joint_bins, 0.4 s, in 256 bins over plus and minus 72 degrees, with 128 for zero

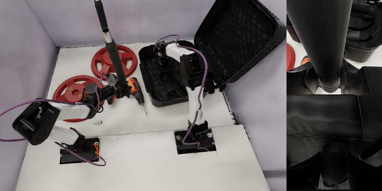R joints 14 126 99 -54 -1 0, 408 -195 31, 14 5 -99, 25 -97 -2, 46. L joints -37 80 20 61 22 0, 266 28 171, 52 -86 2, -86 -52 0, 35. Camera -200 -33 870, 49 -2 -87, -7 -100 -2

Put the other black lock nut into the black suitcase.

128 128 128 128 128 128 3 128 128 128 128 128 128 0
